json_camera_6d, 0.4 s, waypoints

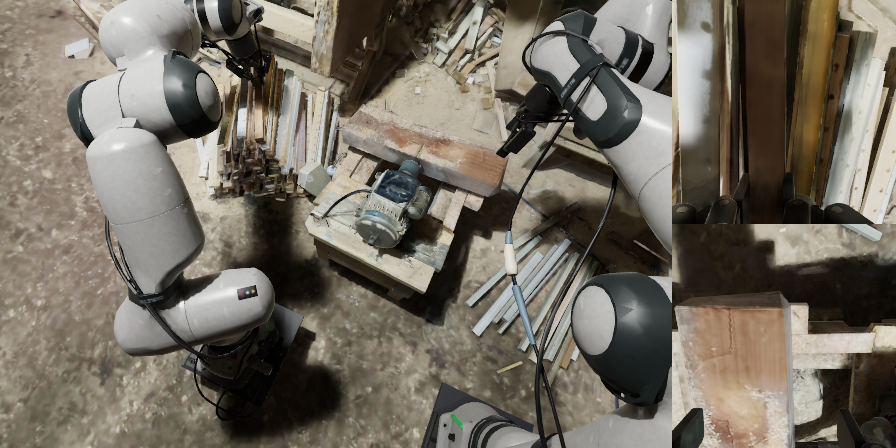R 388 -188 813, -20 42 88, -46 75 -47, 89. L -237 -434 1072, 13 40 91, 99 -15 -8, 24. Camera 1093, 0 -32 -95
{"right": {"position": [0.388, -0.188, 0.813], "rotation": [0.863, 0.504, -0.039, -0.462, 0.755, -0.465], "gripper": 0.089}, "left": {"position": [-0.237, -0.434, 1.072], "rotation": [-0.099, -0.904, 0.416, 0.986, -0.146, -0.081], "gripper": 0.024}}

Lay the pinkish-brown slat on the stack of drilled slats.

{"right": {"position": [0.387, -0.188, 0.813], "rotation": [0.863, 0.504, -0.040, -0.462, 0.755, -0.465], "gripper": 0.089}, "left": {"position": [-0.237, -0.434, 1.072], "rotation": [-0.099, -0.904, 0.416, 0.986, -0.146, -0.081], "gripper": 0.039}}
